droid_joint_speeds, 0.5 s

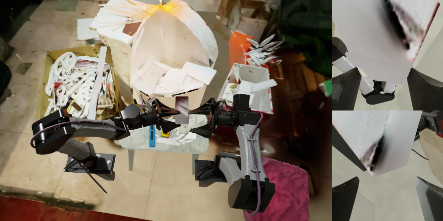R joints -5 51 44 -61 -73 50, 133 -149 688, 18 95 -27, -50 -14 -85, 87. L joints -61 81 31 50 10 -113, 148 -85 672, 32 -95 -1, 37 12 92, 66. Camera -193 -49 1389, 46 1 -89, 6 -100 2

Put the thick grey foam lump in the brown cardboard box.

[-0.18, 0.26, 0.33, -0.55, 0.18, -0.65, 0.00, 0.24, -0.69, -0.12, -0.91, 0.16, 0.20, 0.72]
